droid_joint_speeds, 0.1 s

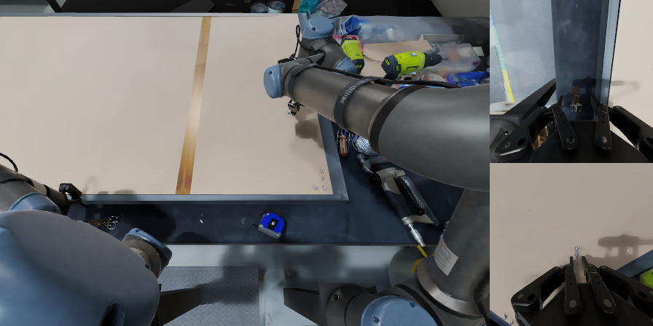R joints -70 -120 -89 -61 90 -36, 659 -208 38, -1 0 -100, 83 -57 0, 20. L joints -31 -72 -146 -52 90 -32, 256 474 30, 0 0 -100, 100 0 0, 60. Camera 88 -11 692, 46 -1 -89, 0 -100 1

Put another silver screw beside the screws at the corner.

[0.01, -0.03, -0.02, 0.04, 0.00, 0.01, 0.78, 0.00, 0.00, 0.00, 0.00, 0.00, 0.00, 0.31]
